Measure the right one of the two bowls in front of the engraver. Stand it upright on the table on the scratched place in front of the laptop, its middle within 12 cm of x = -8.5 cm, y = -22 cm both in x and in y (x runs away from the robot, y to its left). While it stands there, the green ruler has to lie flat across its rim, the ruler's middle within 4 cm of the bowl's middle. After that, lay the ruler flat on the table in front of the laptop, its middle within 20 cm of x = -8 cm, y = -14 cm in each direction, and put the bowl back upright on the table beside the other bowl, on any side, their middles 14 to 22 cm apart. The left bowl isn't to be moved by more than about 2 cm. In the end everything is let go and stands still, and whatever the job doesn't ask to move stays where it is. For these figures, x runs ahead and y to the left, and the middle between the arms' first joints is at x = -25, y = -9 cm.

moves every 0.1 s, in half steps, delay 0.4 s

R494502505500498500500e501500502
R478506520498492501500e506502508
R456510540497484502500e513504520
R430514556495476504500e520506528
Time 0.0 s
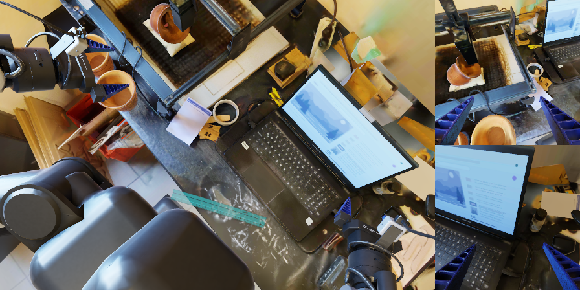C580 R601703243535558573589503455104e546674138 L439672331574558534542500409103e360631247

R405518567494468502500e524506537
R386520575491460502500e528506544
R371520572490454500500e534504552
R357522565489450499500e535502557
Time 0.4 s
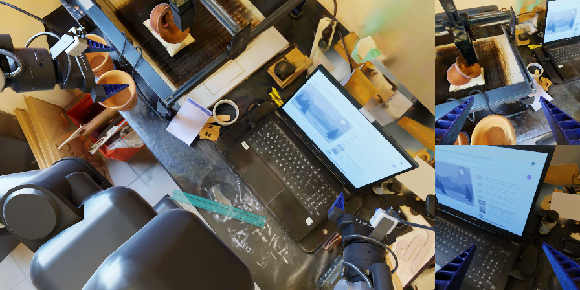C580 R595704249529560575592504462103e548675141 L439672331574558534542500409103e360631247

R347526552485446497500e537498563
R342528536483442491500e538494567
R344530516483440488500e536488568
R354536493480438485500e534484568
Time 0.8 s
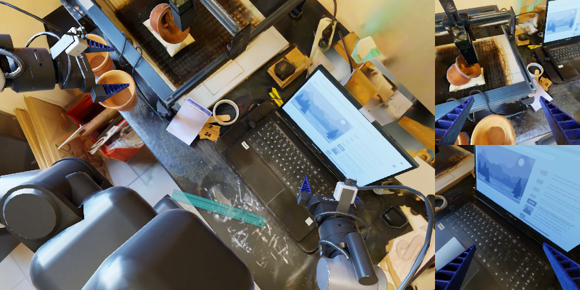C580 R571709263506565576599503490103e553675150 L439672331574558534542500409103e360631247

R371540472478438482500e532478569
R390544455475440479500e531474568
R411546440476442476500e527470566
R434546430476446476500e524468560
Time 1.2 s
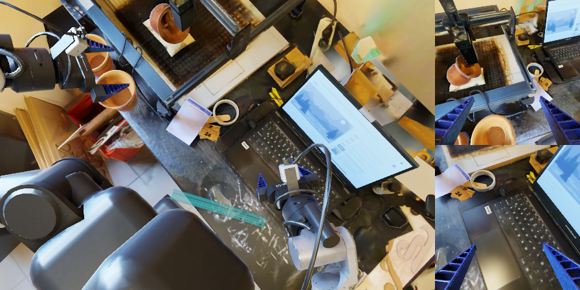C580 R539715269480574564595498532103e561674164 L439672331574558534542500409103e360631247

R457546424476450473500e521466555
R482542422476454473500e517464550
R497536426477458475500e515466544
R511530433481464477500e511468537
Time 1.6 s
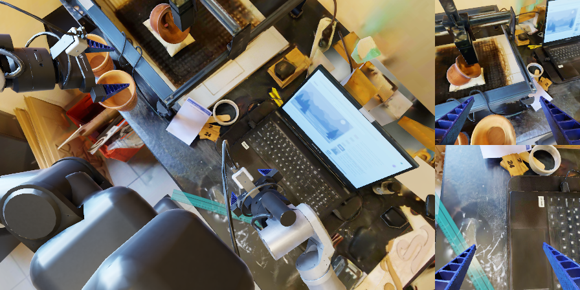C580 R520723261471586542575493565103e566669176 L439672331574558534542500409103e360631247

R516524439484468480500e509472531
R521518450486476483500e506476523
R520512464489484486500e504482518
R513506477493490491500e502490512
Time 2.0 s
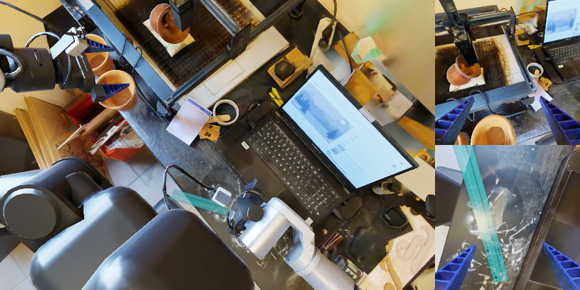C580 R515732245479596517549495587103e570662186 L439672331574558534542500409103e360631247

R503502490498496497500e501496504
hold
hold
hold
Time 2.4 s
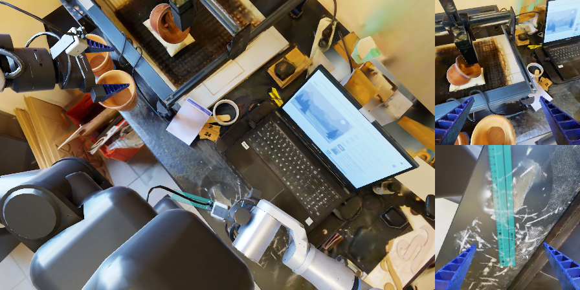C580 R519736235489599505532499595103e572657191 L439672331574558534542500409103e360631247

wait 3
R500508500500500500486
R500516500500500500486
R500526497500500500468
R498528497498498501475
R496522495498498501487
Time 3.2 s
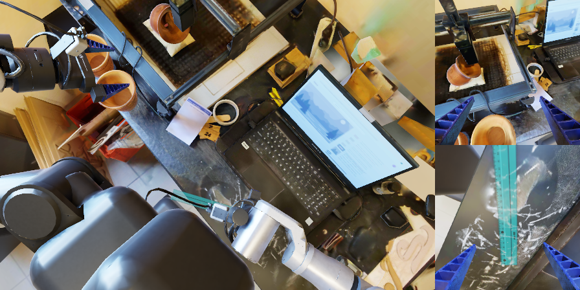C580 R519736234490599504530499595101e571657192 L439672331574558534542500409103e360631247

R497518500500500500484
R499516498500500500485
R499514498498500501492
R499514498
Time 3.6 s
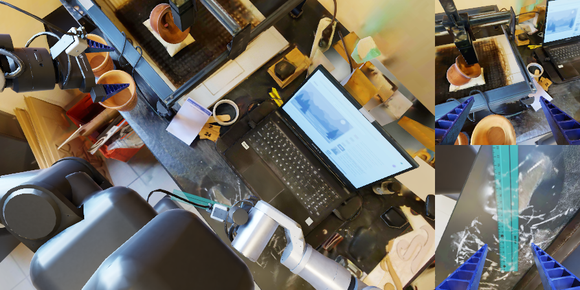C580 R519741234490599504530499595067e571658191 L439672331574558534542500409103e360631247

R497514500
R497510500
R499508498
R499510498
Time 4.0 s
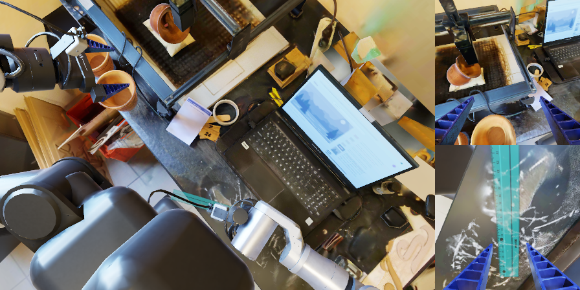C580 R519743234490599504530500595052e570660191 L439672331574558534542500409103e360631247

R499508498
hold
hold
hold
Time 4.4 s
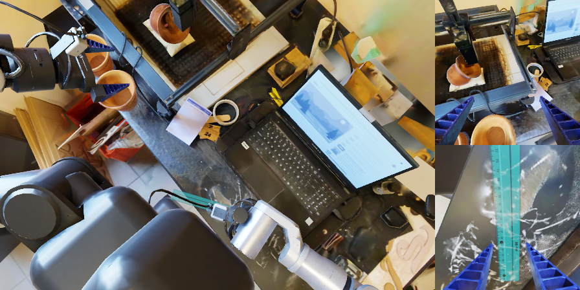C580 R519745234490599503530500595052e570661190 L439672331574558534542500409103e360631247

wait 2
R500500500500500500460
R500500500500500500460
R500500500500500500462
R500500500500500500465
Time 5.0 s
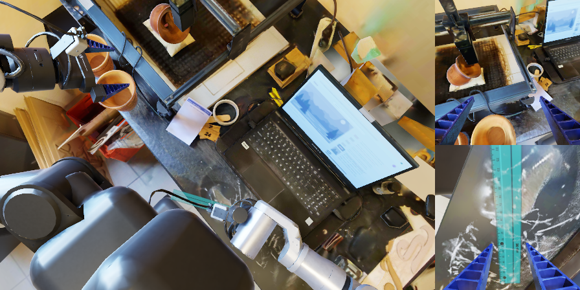C580 R519746234490599503530500595052e570661190 L439672331574558534542500409103e360631247

R500500500500500500465
R500500500500500500465
R502480499
R505460496500504500490
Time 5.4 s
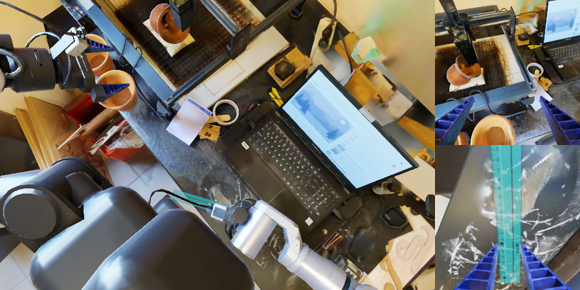C580 R519746234490599503530500595035e570661190 L439672331574558534542500409103e360631247

R513450494502508499490
R515452490502508499490
R511472494
R504490502
hold
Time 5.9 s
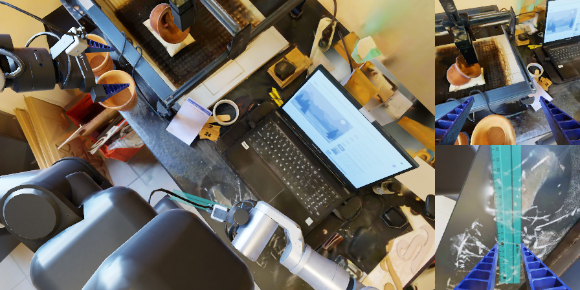C580 R519741233490599503532501595035e571659190 L439672331574558534542500409103e360631247

hold
hold
hold
hold
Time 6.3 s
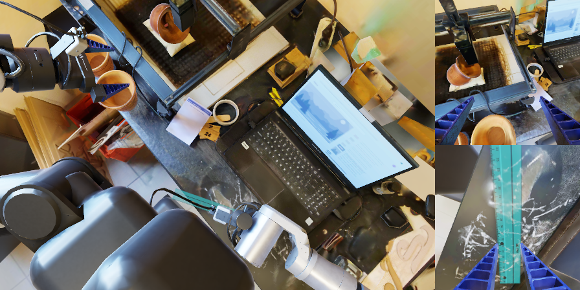C580 R521737232490599504534500594035e573656188 L439672331574558534542500409103e360631247

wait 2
R508498497e502496496
R524494489497504500490e509486483
R544490478493506501490e515472465
R563482470493508501490e522458447
R580474462493510501490e522444431
R586462457494510502490e518434419
R589452455497512502490e510424413
R588444453498514501490e502416412
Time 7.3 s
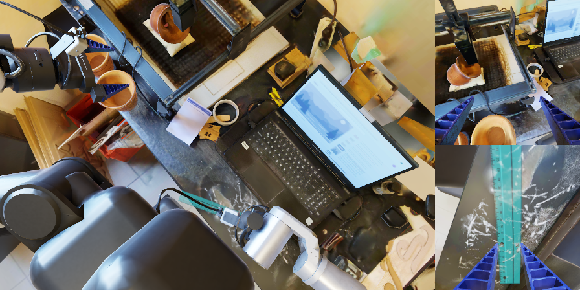C580 R527735228490600500537503593035e575651183 L439672331574558534542500409103e360631247

R584436454500514500490e490412413
R579430458504514499490e480410417
R571428464506512498490e469412422
R562428469508510497490e462420433
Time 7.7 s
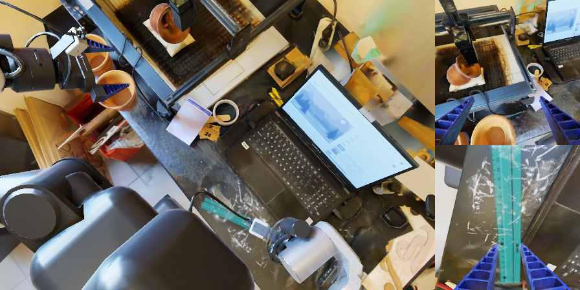C580 R545726218488599497543508590035e578637166 L439672331574558534542500409103e360631247

R553432476509510495490e460430443
R542442479508508494490e462442456
R530456486506504495490e469458468
R517476492e481478482
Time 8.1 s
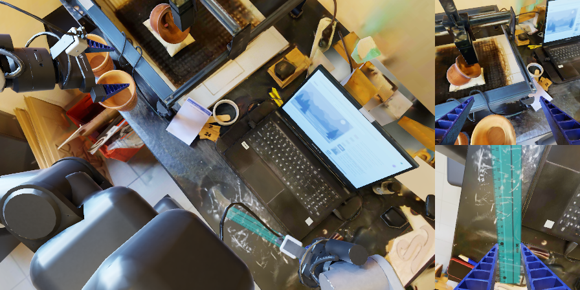C580 R558713210488599499550507586035e574620151 L439672331574558534542500409103e360631247

R506492498e492492493
hold
hold
hold
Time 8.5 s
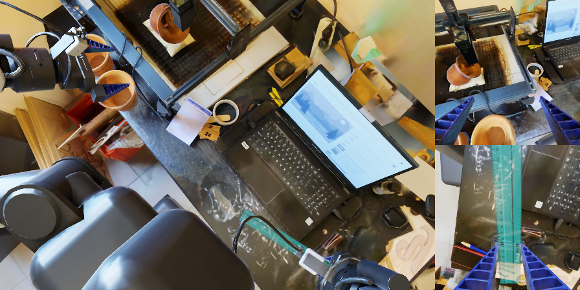C580 R567701205491599505554501584035e567608142 L439672331574558534542500409103e360631247

hold
hold
hold
L497504502497498500500e501502504
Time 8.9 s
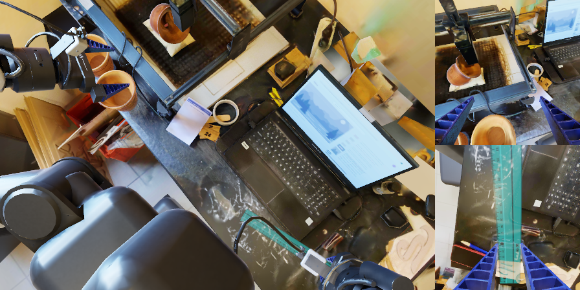C580 R568700205491599506554500584035e566607141 L439672331574558534542500409103e360632248

L489520509487496500500e500504516
L477540516475492497500e499508534
L465558523463486499500e500512546
L456574525454482500500e503512559
L450584524448480503500e507512566
L441592519442476508500e510510571
L434592514442474513500e514506573
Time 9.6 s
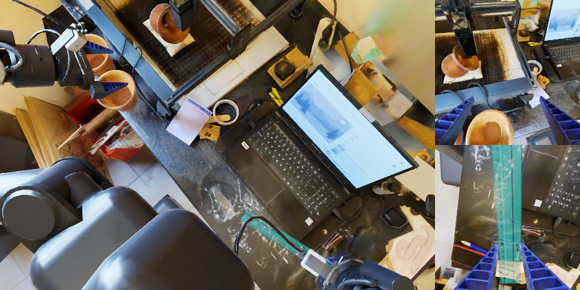C580 R568700205491599506554500584035e566607141 L436678333573561530546487412103e361632252

L429584508444474516500e518502570
L427572504448472518500e521500565
L424556501453472522500e522496559
L429540500459476522500e521494552
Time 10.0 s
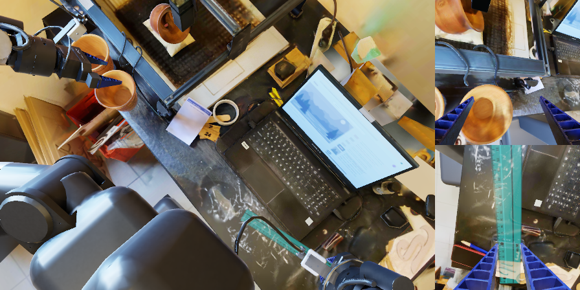C580 R568700205491599505554500584035e566607141 L425696336567573514560458432103e362634266

L437526501468478521500e519492543
L452514500477482516500e514492530
L470508498487490510500e508496517
L488502502495496504500e503498508
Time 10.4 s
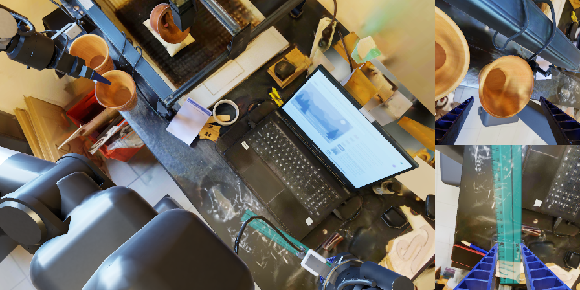C580 R568700205491599506554500584035e566607141 L410710336555584496577448464103e366634278

hold
hold
hold
hold
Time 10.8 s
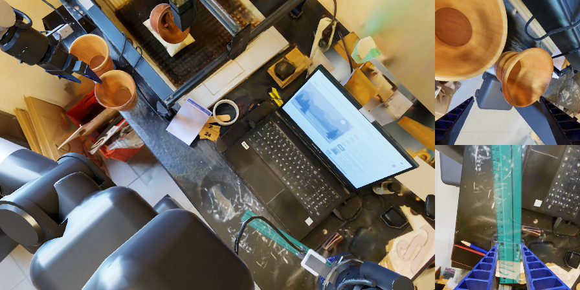C580 R568700205491599506554500584035e566607141 L401713336547587489585452480103e369633284

L504510499500500500482
L510518497500500500482
L513524497500500500463
L515526496500500500471
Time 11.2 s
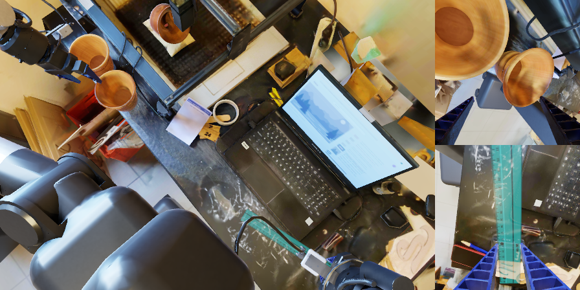C580 R568700205491599506554500584035e566607141 L401712336547587489585452480103e369633285

L512522496500500500484
L512520496500500500474
L512522498500500500476
L513524497500500500487
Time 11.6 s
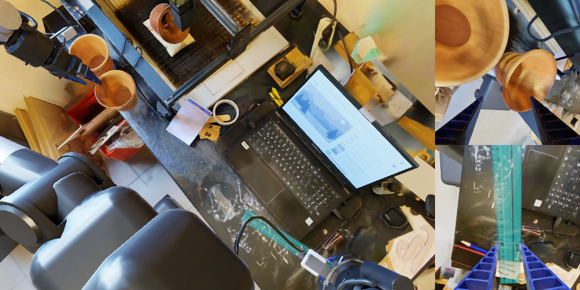C580 R568700205491599506554500584035e566607141 L403716336547588489585452480068e369634285

L509516498
L508514497
L509516498
L506510498500500500464
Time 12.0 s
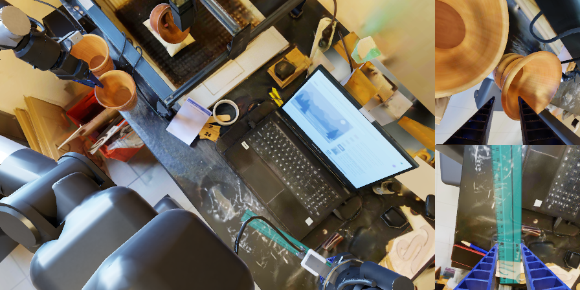C580 R568700205491599506554500584035e566607141 L405720335547588489585452480037e369636285

L503504500500500500464
L500502500500500500479
L500500500502500499495
L500500500502500499495
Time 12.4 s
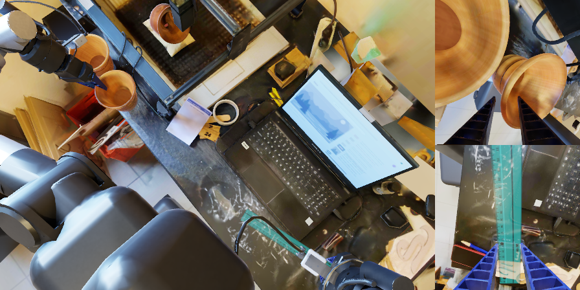C580 R568700205491599506554500584035e566607141 L407723335547588489585452480029e370638285

L501500502500500500495
L501490494
L501480489
L503474488
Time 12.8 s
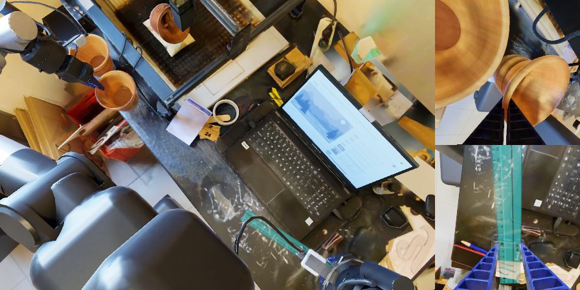C580 R568700205491599506554500584035e566607141 L407723335547588489585452480006e370638285

L504474486
L502474483
L502474483
L503484490
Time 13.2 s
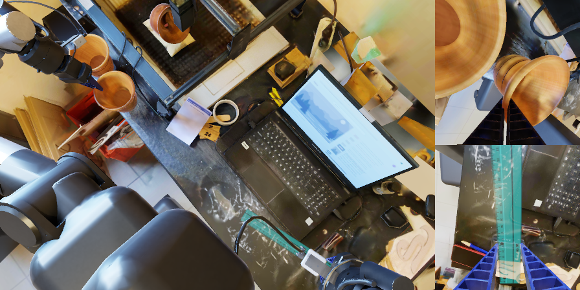C580 R568700205491599506554500584035e566607141 L406721334546588489586452480006e369636284

L503494498
hold
hold
hold
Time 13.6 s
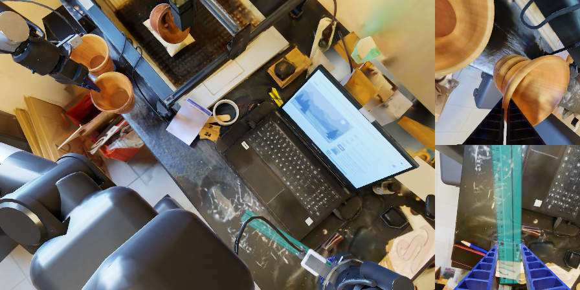C580 R568700205491599506554500584035e566607141 L406716331546588489586452480006e367634281

hold
L509500493499502498495e499506496
L529504469495506497495e497518490
L552506441489512493495e496534482
L575506417487520493495e498550478
L589504406488524494495e503564478
L595500401491528495495e509574475
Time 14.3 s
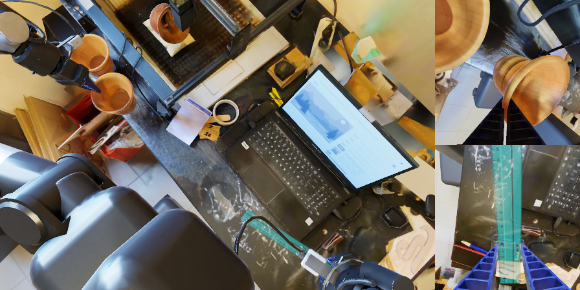C580 R568700205491599506554500584035e566607141 L408716329547587487585451480006e367635279

L593496405498528497495e516580475
L588492418504526499495e523580477
L582488430512524498495e528578480
L573486447514518499495e533570484
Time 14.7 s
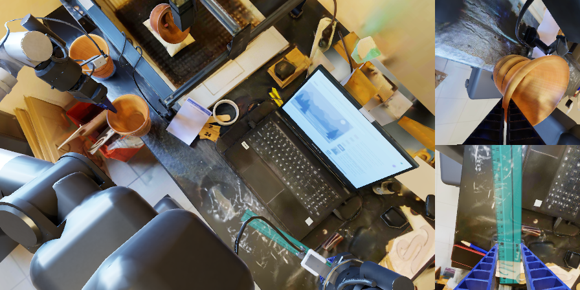C580 R568700205491599506554500584035e566607141 L423718311547584473580447474006e367645275

L560486463514512499495e533560489
L545488477514508499495e527544492
L528492488510504500495e516526495
L513496494e506510498
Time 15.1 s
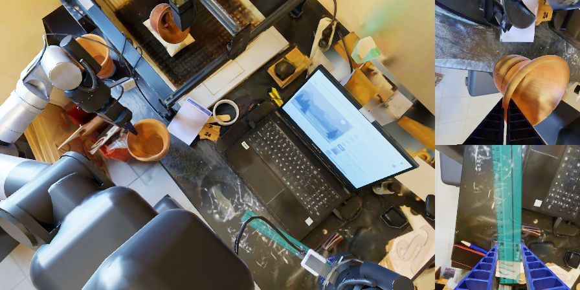C580 R568700205491599506554500584035e566607141 L439717295541585469576448460006e371661270

L504500499
hold
hold
hold
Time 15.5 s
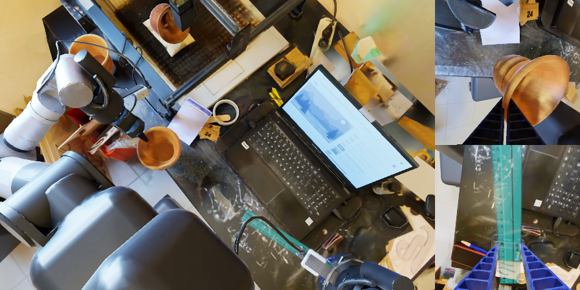C580 R568700205491599506554500584035e566607141 L447715291540588473574452453006e376669269

L507500499500502497495e503502500
L523502497e509508508
L543502494498502494495e518514519
L566502486495506491495e528518532
L582502481493508491495e538522541
L593500475494510492495e547522550
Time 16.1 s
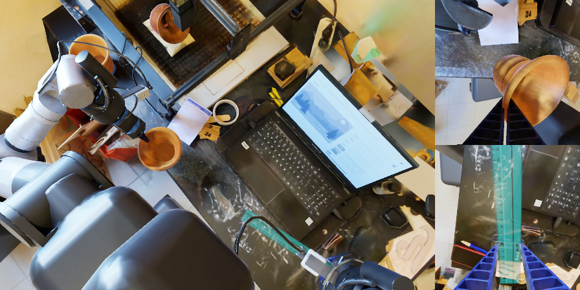C580 R568700205491599506554500584035e566607141 L448715290540588473573452452006e377670270

L599498467495510491495e552522553
L602494458495514491495e559518555
L598492450495516494495e567514562
L596492444498516497495e573508562
